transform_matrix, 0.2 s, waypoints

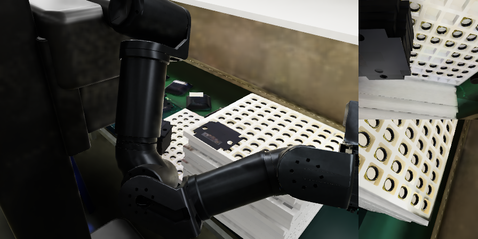R 257 -532 262, 71 41 -57, 49 -87 -2, 107. L 139 120 169, 36 -77 -53, 22 -49 85, 20. Camera -327 -683 707, 56 63 -54, 75 -66 0
right matrix: 0.504 0.485 0.715 0.257 0.265 -0.874 0.406 -0.532 0.822 -0.015 -0.569 0.262; gripper: 0.107
left matrix: 0.909 0.216 0.357 0.139 0.417 -0.486 -0.768 0.120 0.008 0.847 -0.532 0.169; gripper: 0.020

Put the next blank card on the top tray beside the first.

left matrix: 0.908 0.164 0.385 0.137 0.418 -0.358 -0.835 0.127 0.001 0.919 -0.394 0.149
